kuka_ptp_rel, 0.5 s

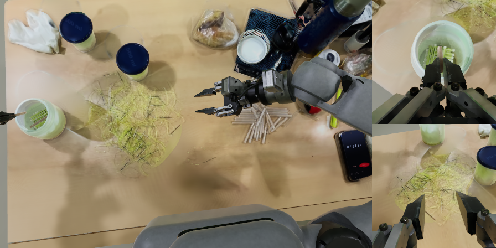R joints -146 -17 109 123 67 -21 -35, 356 -18 214, 7 83 -56, 100 -9 0, 41. L joints 158 -6 -131 -87 -36 18 79, 392 490 187, 29 -46 -84, -85 -53 0, 6. Camera 166 41 1046, 17 -2 -99, -13 -99 0

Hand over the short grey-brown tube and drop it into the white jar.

R: GRIP(41.6)
L: PTP_REL {A1 1.28, A2 1.54, A3 1.37, A4 -0.97, A5 1.44, A6 -0.49, A7 -2.17}
L: GRIP(0.0)
